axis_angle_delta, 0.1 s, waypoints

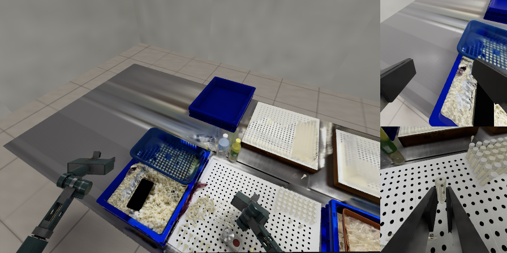R 456 -313 83, 57 -45 -69, -64 -77 -3, 11. L 596 408 230, 73 1 -68, -2 -100 -4, 80. Base. Camera 106 0 971, 69 -1 -72, -1 -100 0

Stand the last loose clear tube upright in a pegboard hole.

right position: -0.7 0.1 0.1; rotation: -0.57 -0.82 0.04 6.6; gripper: 0.6
left position: 0.0 0.0 0.0; rotation: -0.78 -0.60 -0.18 0.1
base: 0.0 0.0 -0.1
